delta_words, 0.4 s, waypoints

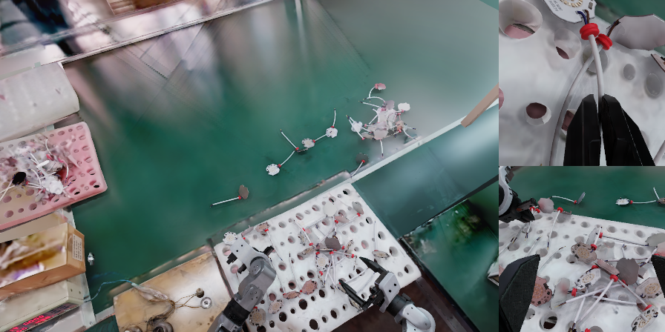R 274 775 160, -63 26 73, 75 0 66, 82. L 7 899 253, -16 79 59, 66 -36 66, 3. Camera 953, 0 84 54, 100 0 0

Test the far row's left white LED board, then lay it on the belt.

R right 0 L up 28 near 1 tipright 1 close 3
